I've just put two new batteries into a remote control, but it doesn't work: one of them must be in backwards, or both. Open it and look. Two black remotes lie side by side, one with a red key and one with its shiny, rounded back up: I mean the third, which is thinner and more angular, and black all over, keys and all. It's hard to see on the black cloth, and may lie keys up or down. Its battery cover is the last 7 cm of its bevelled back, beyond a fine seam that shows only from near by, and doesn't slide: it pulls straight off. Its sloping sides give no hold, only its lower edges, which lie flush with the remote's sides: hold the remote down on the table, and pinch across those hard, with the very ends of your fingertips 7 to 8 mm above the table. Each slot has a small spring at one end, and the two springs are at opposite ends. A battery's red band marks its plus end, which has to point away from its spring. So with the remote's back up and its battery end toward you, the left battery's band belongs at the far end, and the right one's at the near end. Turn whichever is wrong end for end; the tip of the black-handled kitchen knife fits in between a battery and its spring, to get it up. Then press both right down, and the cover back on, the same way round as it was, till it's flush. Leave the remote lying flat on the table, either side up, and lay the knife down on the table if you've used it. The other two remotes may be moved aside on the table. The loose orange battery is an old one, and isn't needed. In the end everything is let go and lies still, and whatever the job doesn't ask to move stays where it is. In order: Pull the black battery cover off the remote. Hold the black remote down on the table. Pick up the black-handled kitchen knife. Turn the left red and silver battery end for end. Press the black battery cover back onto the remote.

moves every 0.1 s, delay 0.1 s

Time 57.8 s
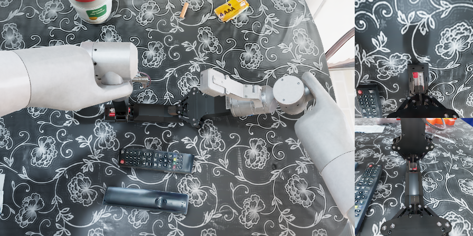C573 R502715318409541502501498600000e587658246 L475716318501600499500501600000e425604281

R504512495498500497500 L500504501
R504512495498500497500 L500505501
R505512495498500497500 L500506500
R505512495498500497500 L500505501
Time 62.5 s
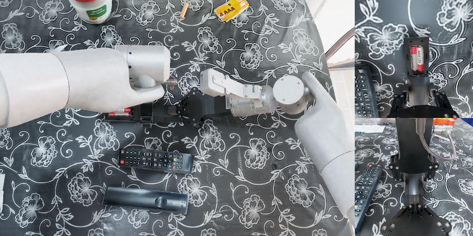C573 R502715318409541502501498600000e587658246 L489718318500600500501500600043e435608283

R504512495498500497500 L500500500500500500494
R504512494498500497500 L500500500500500500494
R504512495498500497500 L500500500500500500495
R504512495498500497500 L500500500500500500495
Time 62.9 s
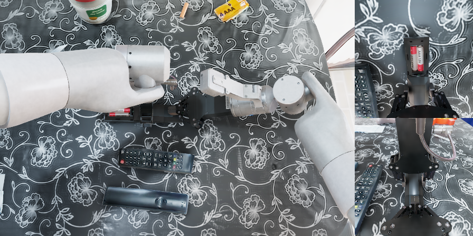C573 R502715318409541502501498600000e587658246 L489718318500600500501500600040e435608283

R504512494498500497500 L500500500500500500507
R505512495498500497500
R504512495498500498500
R504512494498500498500
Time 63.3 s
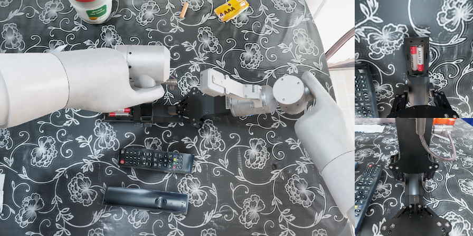C573 R502715318409541502501498600000e587658246 L489718318500600500501500600040e435608283

R505512495497500497500
R504512495497500497500
R504512495498500497500
R504512495498500497500
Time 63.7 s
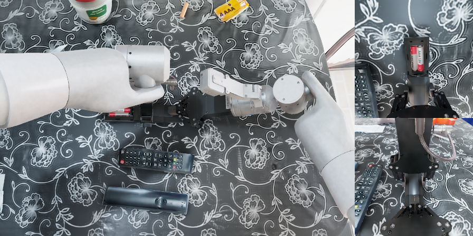C573 R502715318409541502501498600000e587658246 L489718318500600500501500600040e435608283

R504512495498500498500
R504512494498500498500 L500497500
R504512495498500497500 L500494500
R504512495498501497500 L495491500500500499500
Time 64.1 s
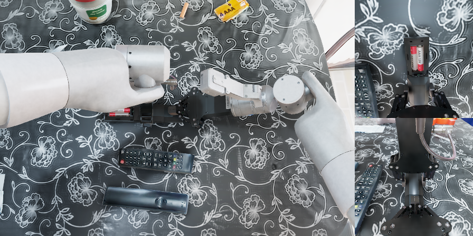C573 R502715318409541502501498600000e587658246 L489718318500600500502500600040e434608283

R504512495498501497500 L490489500500500498500
R504512494498500497500 L480491502500499497500
R504512494498500498500 L475494503500500496500
R504512494498500498500 L472498503500500495500
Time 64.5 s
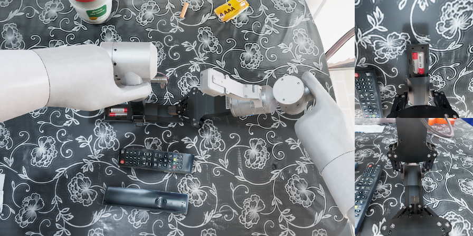C573 R502715318409541502502498600000e587658246 L482714318504600500502500600040e427605281

R504512495498500497500 L473499502500499496500
R504512495498500497500 L476501501500499497500
R504512494498500497500 L481502501500500497500
R504512494498500497500 L488504501
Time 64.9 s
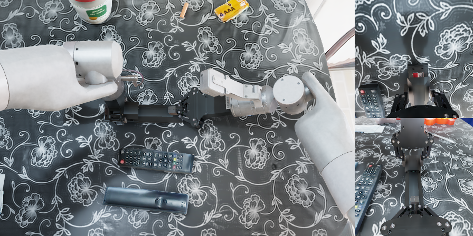C573 R502715318409541502502498600000e587658246 L474715318509600500501500600040e418603279

R504512495498500498500 L495506501
R504512495498500498500 L499504500
R504512495497500497500 L499502500
R504512494497500497500
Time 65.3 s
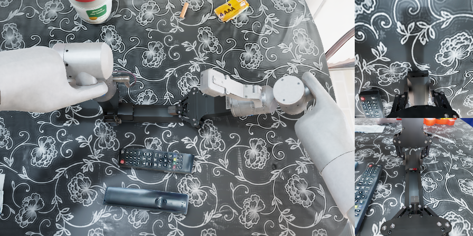C573 R502715318409541502501498600000e587658246 L471716318510599500501500600040e416604279

R504512495498500497500
R504512495498500498500
R504512494498500498500
R504512494498500497500
